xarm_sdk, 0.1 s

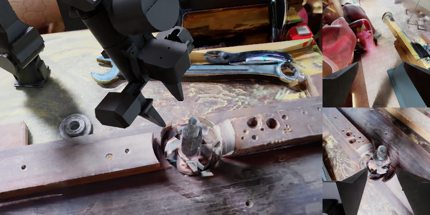R 321 -392 167, 51 -26 -82, -45 -89 0, 53. L 355 227 270, 76 0 -65, 0 -100 0, 86. Camera 327 -672 614, -3 53 -85, 100 8 1
right.set_servo_cartesian([321.0, -391.6, 166.6, -179.8, -34.9, -26.8])
right.set_gripper_position(520)
left.set_servo_cartesian([354.7, 227.4, 270.2, -179.8, -49.6, -0.2])
left.set_gripper_position(850)

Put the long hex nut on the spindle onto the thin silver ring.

right.set_servo_cartesian([295.3, -379.1, 202.7, -179.8, -34.8, -26.8])
right.set_gripper_position(518)
left.set_servo_cartesian([354.7, 227.4, 270.3, -179.8, -49.7, -0.2])
